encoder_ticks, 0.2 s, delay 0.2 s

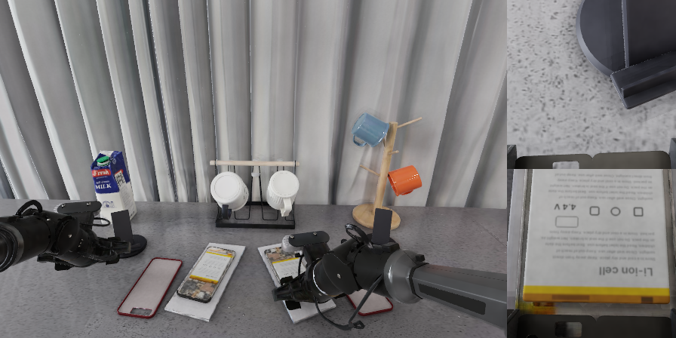R joints 25 111 -76 -10 27 16, 449 -109 24, 56 16 -82, 28 -96 1, 66. L joints 0 112 -83 12 28 -19, 514 330 55, 63 13 -76, 19 -98 0, 66. Camera 5 -8 476, 92 0 -39, 0 -100 0
2337,3310,1180,1934,2353,2235,66,2044,3323,1103,2190,2361,1837,66

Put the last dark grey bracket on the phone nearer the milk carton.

2337,3310,1180,1937,2353,2233,82,1981,3335,1059,2177,2391,1856,61
